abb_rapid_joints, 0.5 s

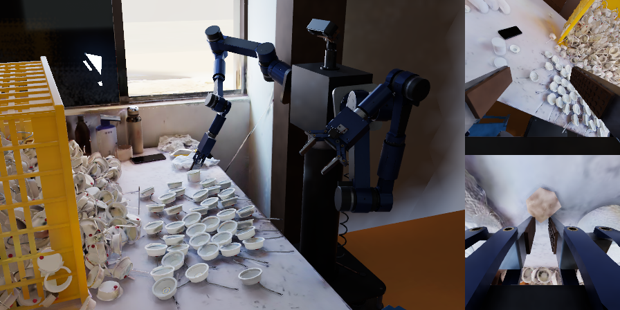R joints -25 21 -123 42 57 -86, 403 -379 19, 48 -5 -88, 12 99 0, 18. L joints -98 -81 -148 111 -132 156, 310 528 369, 76 0 -65, 34 -85 40, 75. Camera 933 1618 845, -32 -88 -34, -94 34 0
T_ROB_R: MoveAbsJ [-24.8,21.4,-123.3,41.9,57.0,-85.7], vmax, fine, tool0;
T_ROB_R: g_MoveTo 18.1;
T_ROB_L: MoveAbsJ [-97.7,-81.0,-148.2,111.3,-131.5,156.4], vmax, fine, tool0;
T_ROB_L: g_MoveTo 75.0;

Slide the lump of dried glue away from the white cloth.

T_ROB_R: MoveAbsJ [-26.3,20.9,-127.6,39.0,59.4,-82.0], vmax, fine, tool0;
T_ROB_R: g_MoveTo 17.5;
